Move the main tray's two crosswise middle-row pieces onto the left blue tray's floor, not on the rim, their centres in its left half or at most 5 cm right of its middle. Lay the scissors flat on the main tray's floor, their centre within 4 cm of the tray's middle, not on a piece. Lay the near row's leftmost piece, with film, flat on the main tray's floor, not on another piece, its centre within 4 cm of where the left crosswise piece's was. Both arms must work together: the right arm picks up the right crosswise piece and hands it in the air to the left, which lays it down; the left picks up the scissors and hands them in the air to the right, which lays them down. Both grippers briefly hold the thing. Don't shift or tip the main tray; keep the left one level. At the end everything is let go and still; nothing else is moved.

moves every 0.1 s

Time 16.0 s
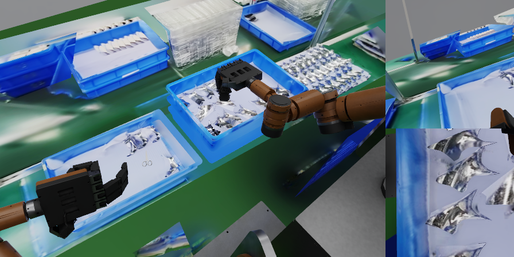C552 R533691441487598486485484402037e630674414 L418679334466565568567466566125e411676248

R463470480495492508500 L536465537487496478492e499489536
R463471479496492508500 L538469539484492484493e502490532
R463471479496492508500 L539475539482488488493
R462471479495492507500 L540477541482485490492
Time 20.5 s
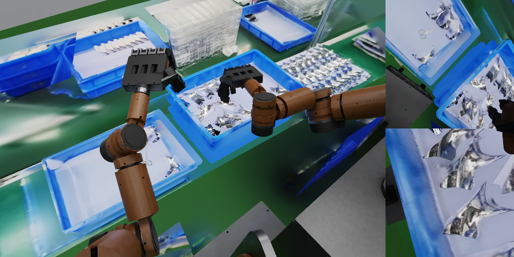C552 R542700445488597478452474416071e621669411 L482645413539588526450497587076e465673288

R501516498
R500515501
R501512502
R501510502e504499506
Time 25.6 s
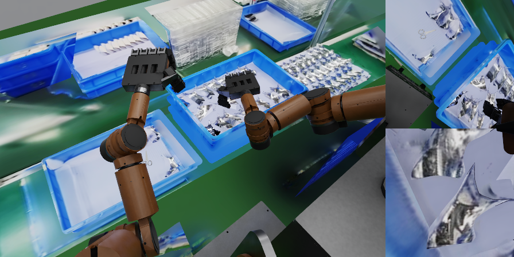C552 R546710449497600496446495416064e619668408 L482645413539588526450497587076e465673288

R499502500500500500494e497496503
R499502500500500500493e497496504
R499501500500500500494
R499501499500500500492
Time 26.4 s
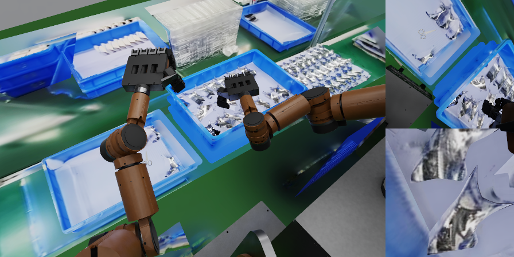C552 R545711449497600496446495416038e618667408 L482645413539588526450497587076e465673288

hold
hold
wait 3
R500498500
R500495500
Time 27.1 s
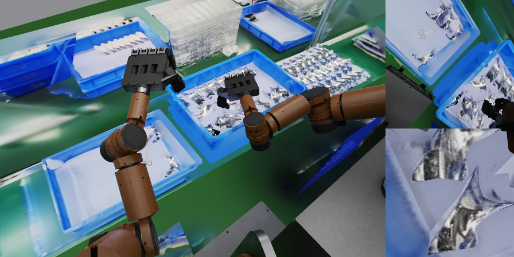C552 R545710448497600495446495416039e618667408 L482645413539588526450497587076e465673288

R500491500
R500489500
R499493501
R499498501
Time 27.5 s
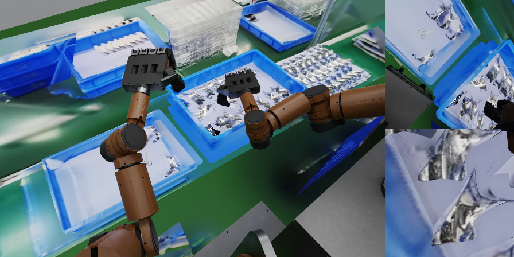C552 R545707448497600496446495416039e617666409 L482645413539588526450497587076e466674287

hold
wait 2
R500489500500499501500 L500500498501498500500
R500478500500497502500 L500499497501496500500
R488471494500488506500 L501500496501495500500
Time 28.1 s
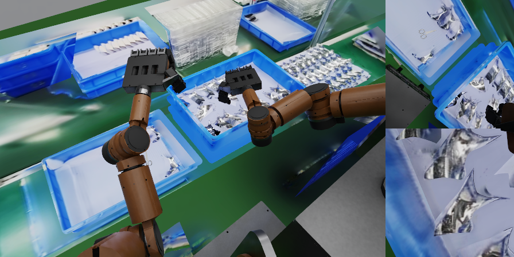C552 R544701448495600495451493413039e619666413 L482645412537588529446495584076e469674286

R477468489500480509500 L501499496502494501500e508506491
R472470486500479509500 L501500496503493501500e507506490
R468472483500480509500 L500500495503493502500
R466472482499481509500 L501500496501495501500
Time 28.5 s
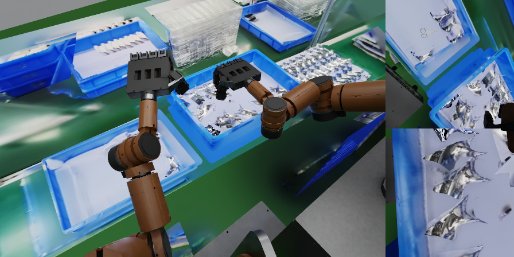C552 R531688441483598491482488402039e624664421 L482645411533588536439491578076e474677282

R465473482499482508500e505498507 L501500497501497500500
R464474481500483508500e504499505
R465475480499483508500
R465474481500482508500
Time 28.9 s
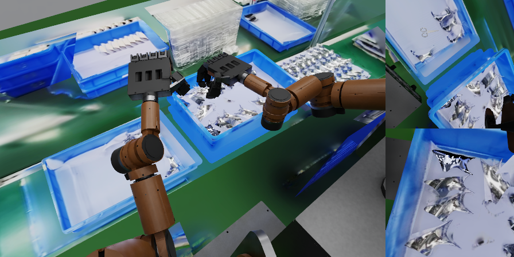C552 R516678433475596485507487401039e626662425 L482645410532587537437491577076e477677281

R465474481500483508500
R469477483500485507500e500497503
R471479484500486506500e499499501
R479486489499490504500
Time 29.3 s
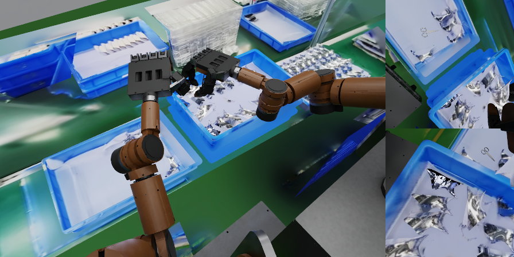C552 R501667424469592478534489407039e626660427 L482645410532587537437491577076e477677281

R486489493500493503500
R493495497500496501500
Re500503497
Re500504496
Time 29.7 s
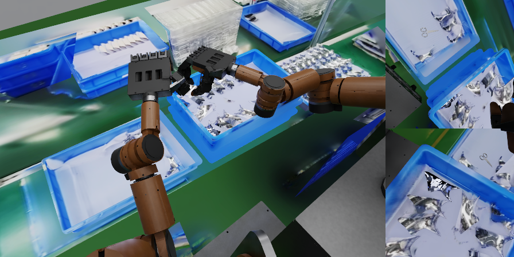C552 R498665423469592476539489408039e625659428 L482645410532587537437491577076e476677281

hold
hold
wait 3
L503510505499502499500
L506521509499503498500
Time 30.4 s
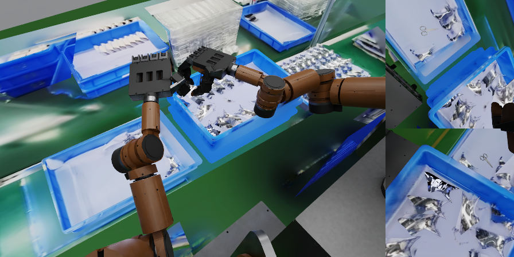C552 R498665423469592476539489408039e625660427 L483648411534587536438492578076e474677281

L506524510499503498500
L506524509499503498500
L506520509
L506517508
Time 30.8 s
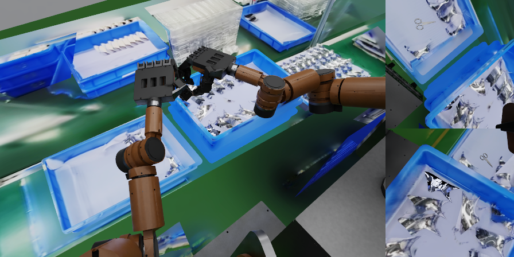C552 R498665423469592476538489408039e625660427 L485657415537586534440494580076e466678281

L505513506
L504511505
L502506503499500500490
L501502500499501500490
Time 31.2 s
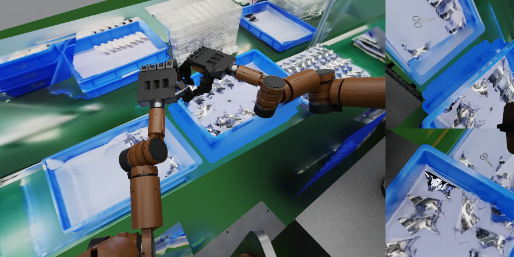C552 R498666423469592476538489408039e626660427 L487660417537587533441495580066e464678281

L502502499500500500488
L502503499500500500489
L503503499500500499487
L503503499500500500488
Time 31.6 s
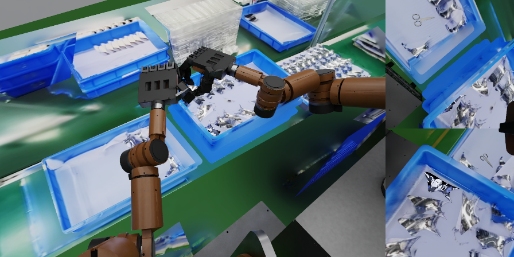C552 R498665423469592476539489408039e625660427 L488661417538586534441495580044e464678280

L503503499500500500488
L502502499500500500492
L502502499
hold
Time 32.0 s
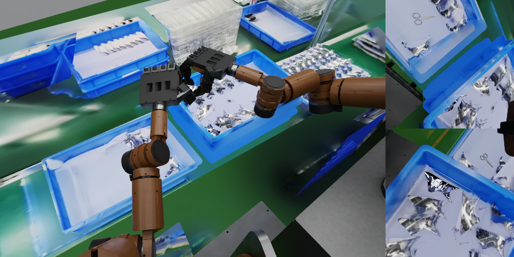C552 R498665423469592476539489408039e625660427 L489662416537586534441495580033e465679280

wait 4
R500501499
R500502499
R499503500
R499503499
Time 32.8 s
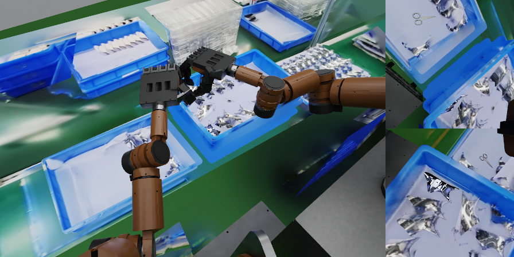C552 R498666423469592476539489408039e625660427 L489662416537587533441494580033e465679280

R500502499e500507493
Re500507494
hold
hold
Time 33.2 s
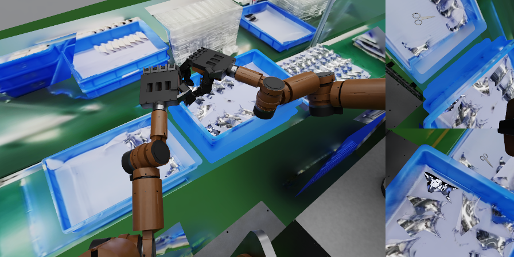C552 R498666423469592476539489408039e626662426 L489662416537587533441494580033e465679280

hold
hold
hold
R500499502500501500517
R500497504500501500517
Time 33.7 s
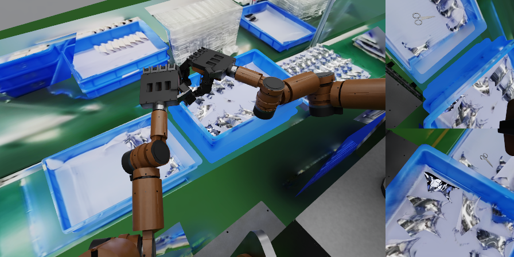C552 R498666423469592476538489408054e625661426 L489662416537587533441494580034e465679280

R501496503500500500519
R501495502500500500513
R503491503500500500512
R506487504500500501507e503504499
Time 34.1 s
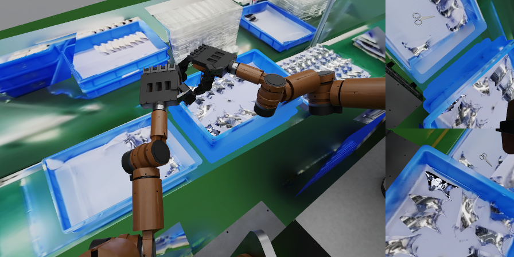C552 R499663425469592477538489408076e626661427 L489662416537587533441495580034e465679280

R509483504e504505499
R512482503
R510483504
R507486504
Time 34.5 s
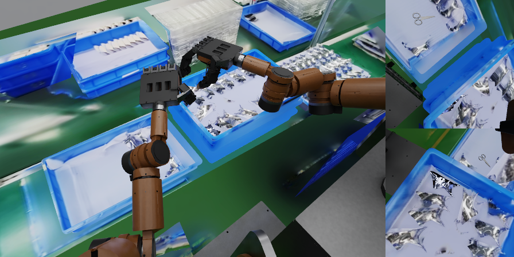C552 R504656426468592476538489408076e627661427 L489662416537587533441495580034e465679280

R504493502
R501498501e500504497
Re500504496
hold
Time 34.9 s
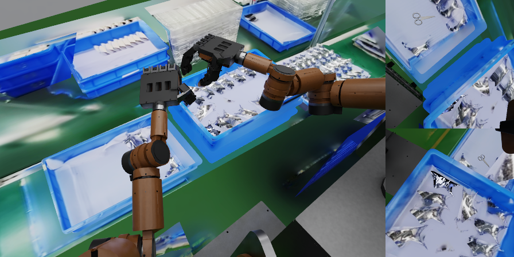C552 R504655427468592476538489408076e627662427 L489662416537587533441495580033e464679280

hold
hold
L488499494
L477498489
L462501483502496501500
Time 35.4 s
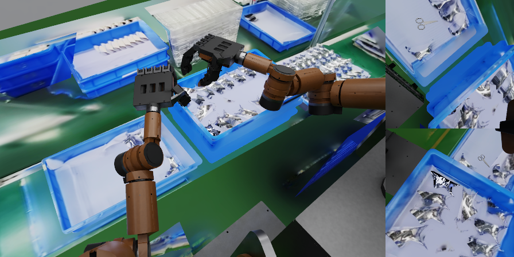C552 R504655427468592476538489408076e627662427 L482661413537586534440494580033e461681277

L452504478503493501500
L447511475502491501500
Re499506494 L445516476501491501500e489514471
R503511501502499496500e502507494 L445520476500491501500
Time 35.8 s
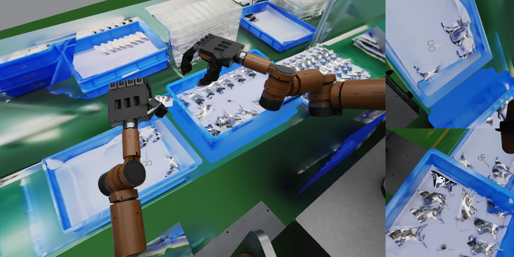C552 R505656427469592477538490408076e628663426 L459666403531586542430490571033e454687265

R505522502503498494500 L447523477499491500500
R507531504505498491500 L446525477498490501500
R509538505507497489500 L447526477498490501500
R510539504507497489500 L448528478497490501500
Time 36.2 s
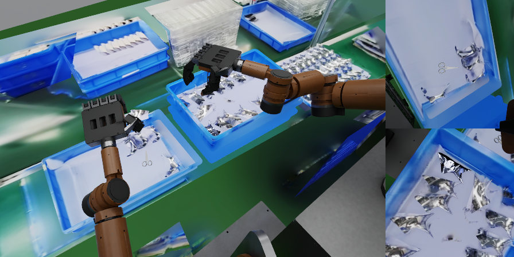C552 R508670428484597484540491409076e630664427 L436676394524587543421491560033e448690254

R510541505507497488500 L448529479496490501500
R509540505507497488495 L448529479496490501500
R509540505506497489495 L449530478496490501500
R507539503506496489500 L450532479496490501500
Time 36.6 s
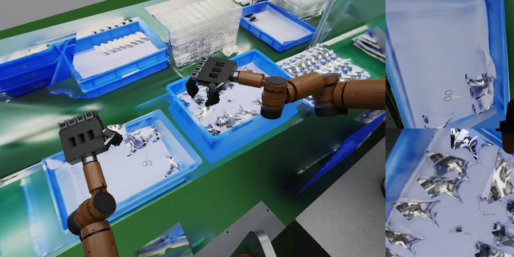C552 R512687430502600493543493410070e632665428 L413689385516590542413493548033e444691247

R506538503507497489500 L451533479495490500500
R503528501505498492500e497505493 L451533479494490500500
R501519499503498494500 L452534480495489500500e491498493
R500509499501499497500 L454537481494488500500
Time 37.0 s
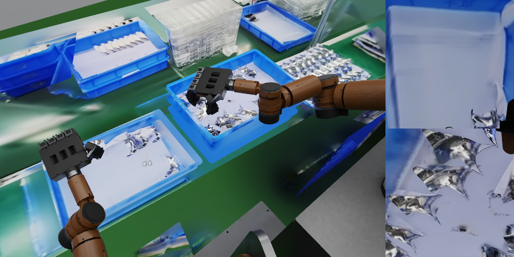C552 R513698431513599499545493411071e631665426 L392704376509593536406496533033e441691244

L457540482494489500500
L465541485494489500500
L473542488493489500500
L486535495496492499500
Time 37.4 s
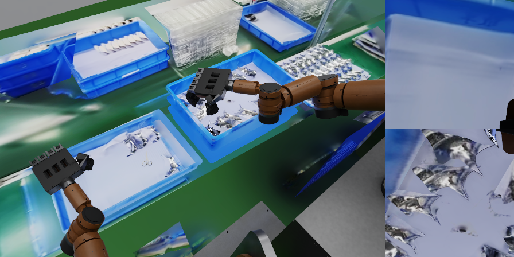C552 R513698431514599499545493411071e631665426 L378721370504596529402499518033e442691247

L496529499498496499500
L500523500
L500518500
L499514500
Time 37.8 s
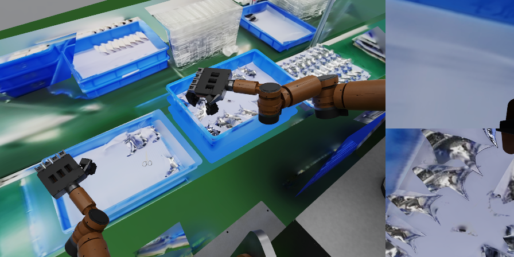C552 R513698431513599499545493411071e631665426 L378731370504596528401500515033e441690249

L499512500
L500510500
L500509500
L500504500
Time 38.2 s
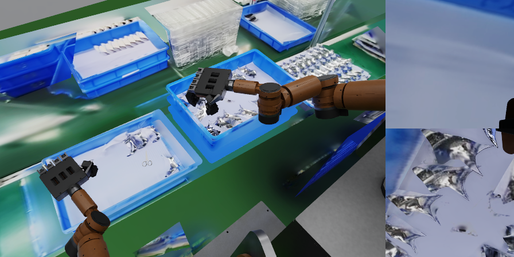C552 R513698431513599499545493411071e631665426 L378735370504596527401500515033e439689250

hold
hold
hold
hold
L499499500500500500514
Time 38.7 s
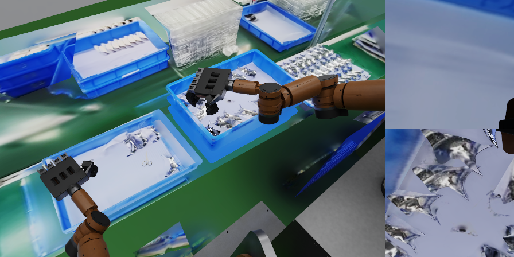C552 R513698431513599499545493411071e631665426 L378735370504596527401500516038e439689250

L497497500500500500514
L497496499500500500520
L498496499500500500515
L498495499500500500519
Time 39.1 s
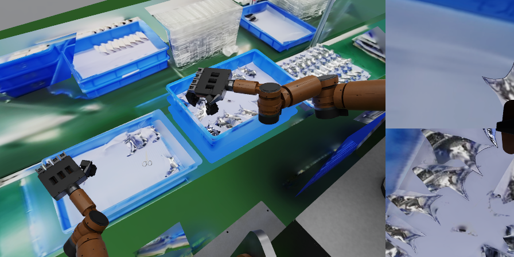C552 R513698431513599499545493411071e631665426 L377733370504596527401500516068e439689249

L498494499500500500513
L499489500500500500508
L500484500e501501497
L500475500e506503497
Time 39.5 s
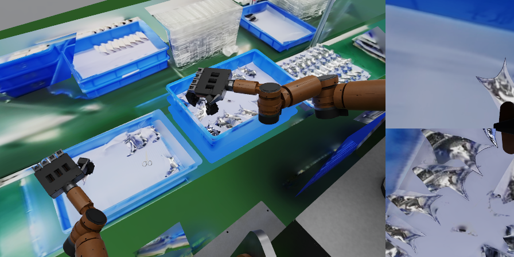C552 R513698431513599499545493411071e631665426 L376727370504596527401499516081e440690248

L501467500
L500467500
L500469500
L500482500
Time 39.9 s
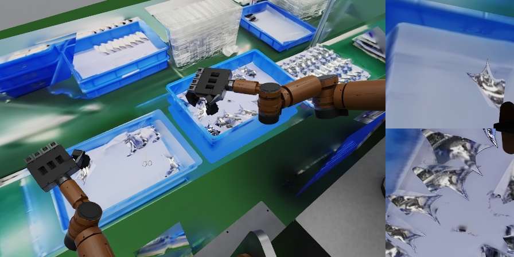C552 R513698431513599499545493411071e631665426 L376715370504596527401499516081e447692250

L500495500
hold
hold
Re502511489
Re502520478
